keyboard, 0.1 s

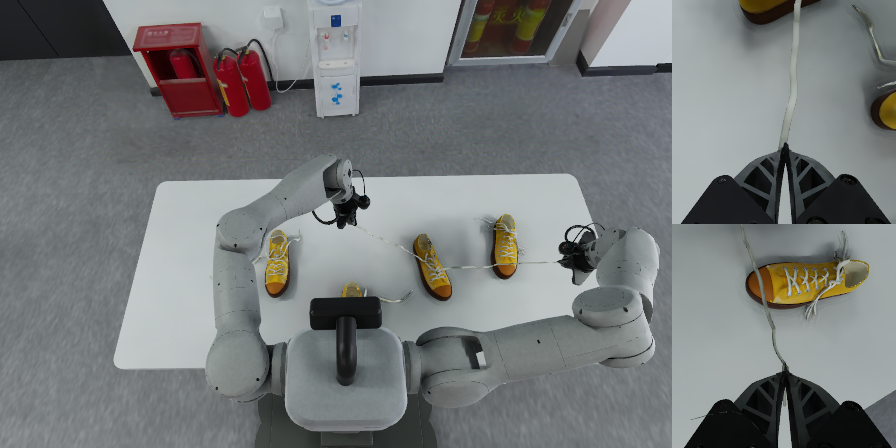R 634 1080 465, -4 96 29, 35 -26 90, 3. L 35 1116 622, 25 97 -7, -25 0 -97, 3. Camera 1268, -2 87 49, 100 2 0

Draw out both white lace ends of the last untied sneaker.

R> d2 x3 L> a1 x3
